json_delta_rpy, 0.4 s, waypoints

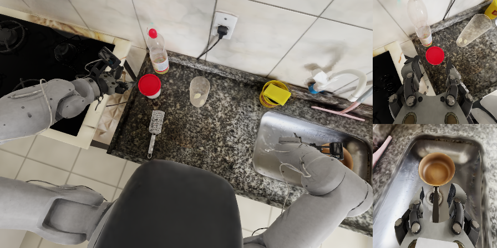R 422 -574 49, 18 -84 -51, -98 -21 0, 60. L 451 314 260, 71 -34 -62, -43 -90 0, 59. Camera 187 -3 943, 22 7 -97, 29 -96 0

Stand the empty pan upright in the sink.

{"right": {"position": {"x": 1.8, "y": 0.1, "z": 58.7}, "rotation": {"roll": 0.0, "pitch": -0.4, "yaw": 0.0}}, "left": {"position": {"x": 0.4, "y": -0.2, "z": 0.1}, "rotation": {"roll": 0.0, "pitch": 0.0, "yaw": -0.1}, "grip": 0.50}}
